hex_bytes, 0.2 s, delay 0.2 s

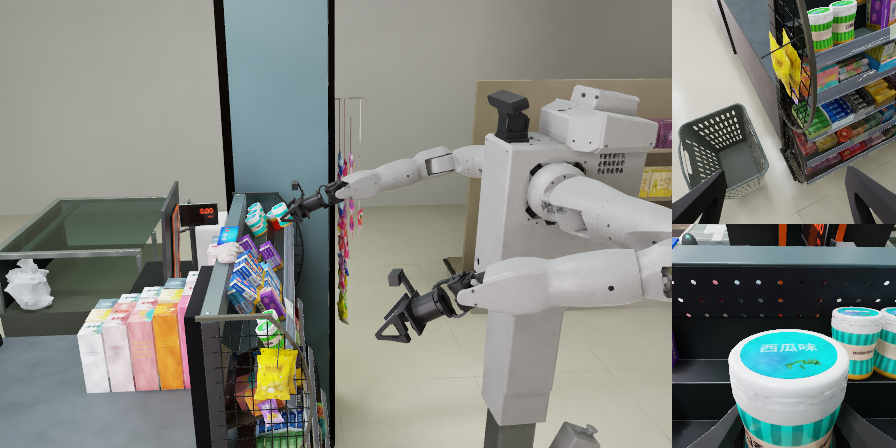R -190 710 2030, -91 41 -5, -7 -3 100, 47. L 109 664 1156, -77 57 29, 36 1 93, 73. Base. Camera 846, 0 34 94, 100 0 0

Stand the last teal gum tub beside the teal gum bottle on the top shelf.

7D083591A8057FF80E8C98038168007F78018042AC800800800
